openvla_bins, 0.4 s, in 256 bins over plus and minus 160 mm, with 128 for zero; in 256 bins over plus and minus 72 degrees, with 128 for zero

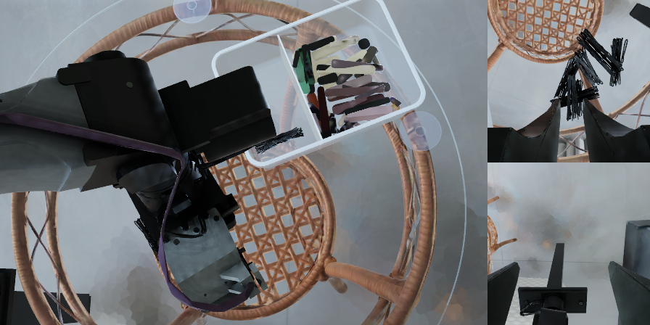R 447 -174 386, 9 -30 95, 100 -2 -10, 87. L -69 35 666, 14 43 89, -86 50 -10, 22. Camera 700, -9 -22 -97

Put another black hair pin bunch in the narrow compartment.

128 128 128 128 128 128 255 128 130 138 128 129 126 64
